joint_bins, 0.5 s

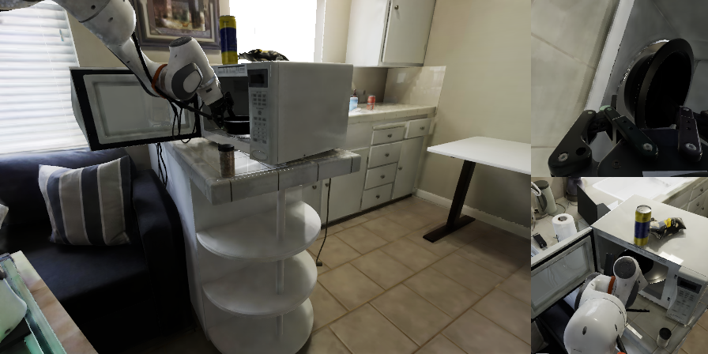R joints 10 22 -1 -107 5 169 83, 773 124 104, 63 13 -77, 75 15 64, 66. Camera 59 -628 271, 73 58 -36, 62 -78 -1

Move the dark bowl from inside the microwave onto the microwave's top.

128 128 129 128 128 128 128 191
